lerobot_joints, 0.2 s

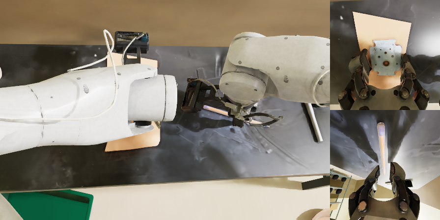R joints 26 -86 -42 -85 21 -3 70, 375 -81 17, -8 -25 -96, 95 -31 0, 25. L joints -15 -51 32 -109 -46 54 -10, 440 158 13, 40 0 -92, -1 -100 -1, 77. Camera 142 212 844, 28 -14 -95, -5 -99 13
{"right_j1.pos": 26.0, "right_j2.pos": -86.0, "right_j3.pos": -42.3, "right_j4.pos": -85.5, "right_j5.pos": 21.3, "right_j6.pos": -2.6, "right_j7.pos": 69.9, "right_grip.pos": 20, "left_j1.pos": -14.8, "left_j2.pos": -51.3, "left_j3.pos": 31.6, "left_j4.pos": -108.9, "left_j5.pos": -46.3, "left_j6.pos": 54.4, "left_j7.pos": -9.8, "left_grip.pos": 64}

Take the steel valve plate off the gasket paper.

{"right_j1.pos": 26.2, "right_j2.pos": -86.1, "right_j3.pos": -42.6, "right_j4.pos": -85.5, "right_j5.pos": 21.6, "right_j6.pos": -2.6, "right_j7.pos": 69.6, "right_grip.pos": 23, "left_j1.pos": -14.8, "left_j2.pos": -51.3, "left_j3.pos": 31.6, "left_j4.pos": -108.9, "left_j5.pos": -46.3, "left_j6.pos": 54.3, "left_j7.pos": -9.8, "left_grip.pos": 53}
